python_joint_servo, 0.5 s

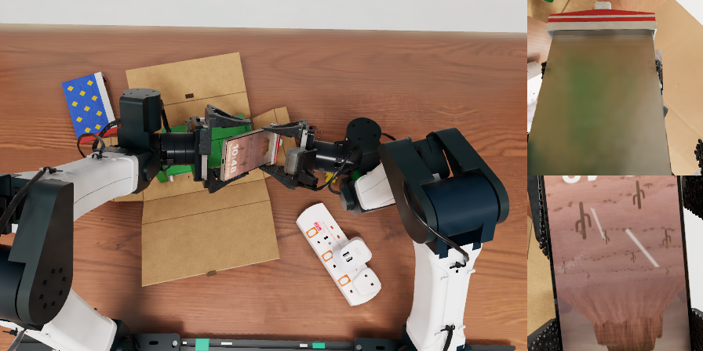R joints 16 127 46 75 -63 -48, 372 3 106, 20 98 -6, 70 -10 71, 78. L joints -8 103 48 14 68 -91, 349 51 148, 17 -95 -26, 65 -9 76, 100. Camera 43 1 750, 39 1 -92, 2 -100 -1
right.servo_j([0.283, 2.210, 0.810, 1.303, -1.105, -0.832])
right.gripper.move(0.078)
left.servo_j([-0.143, 1.805, 0.841, 0.240, 1.192, -1.581])
left.gripper.move(0.100)

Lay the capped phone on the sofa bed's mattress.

right.servo_j([0.283, 2.205, 0.806, 1.304, -1.112, -0.832])
right.gripper.move(0.037)
left.servo_j([-0.028, 1.788, 0.971, -0.203, 1.225, -1.248])
